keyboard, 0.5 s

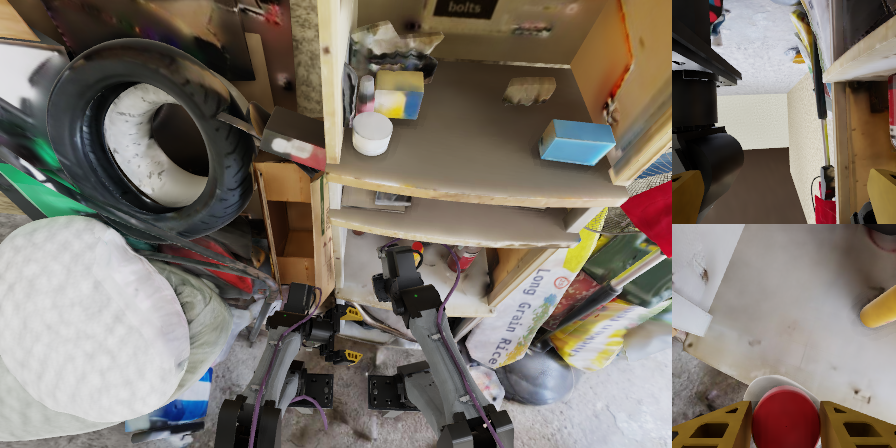R 121 840 364, -11 83 55, 98 0 21, 30. L 42 881 232, 90 43 -2, 4 -3 100, 81. Camera 1482, -1 84 54, 100 1 0

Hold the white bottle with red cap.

R> d3 r38 s69 i8 e5 x30 L> x1
